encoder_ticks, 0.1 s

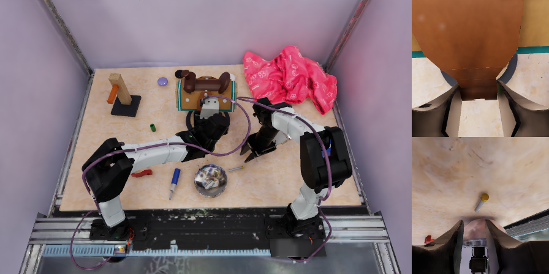R joints 16 99 65 -57 -14 78, 252 -154 57, -11 23 -97, -89 -46 -1, 30. L joints -55 104 69 -3 -46 -27, 357 -12 130, 90 -4 -43, -6 -100 -2, 42. Camera -161 -26 951, 49 2 -87, 0 -100 -3
2231,3171,2783,1394,1888,2938,30,1422,3226,2832,2018,1520,1738,42

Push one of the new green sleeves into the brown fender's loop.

2231,3171,2783,1394,1888,2938,30,1429,3209,2809,2031,1528,1737,28
